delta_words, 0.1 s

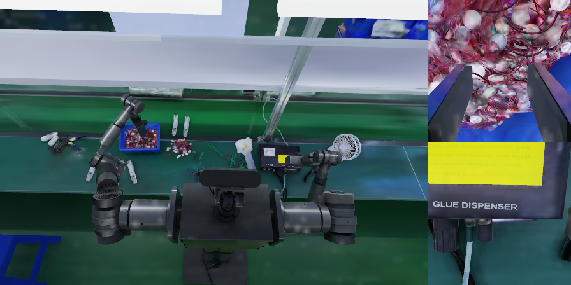R 474 1211 544, 0 95 30, 100 1 -4, 80. L -409 1204 737, -1 100 -1, 57 0 -82, 30. Camera 1324, 2 87 49, 100 -2 0

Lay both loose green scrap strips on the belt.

R left 3 away 2 L up 6 away 2 tipaway 0 open 1
